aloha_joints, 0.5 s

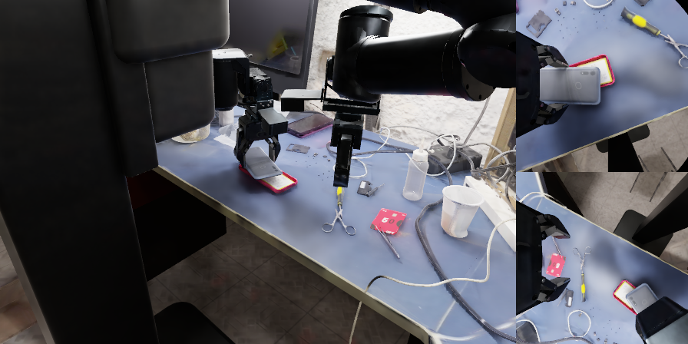R joints -16 -82 66 -151 36 41 69, 201 -259 121, 0 0 -100, 87 50 0, 80. L joints -36 22 -97 -115 -58 73 -90, 231 6 36, 0 -1 -100, -91 41 0, 74. Camera -393 -602 516, 62 60 -51, 70 -72 0
[-0.627, 0.379, -1.697, -2.013, -1.007, 1.281, -1.563, 0.70, -0.279, -1.427, 1.154, -2.629, 0.625, 0.724, 1.199, 0.75]

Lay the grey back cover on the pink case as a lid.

[-0.619, 0.270, -1.702, -1.913, -1.019, 1.459, -1.586, 0.64, -0.279, -1.427, 1.154, -2.629, 0.625, 0.724, 1.199, 0.74]
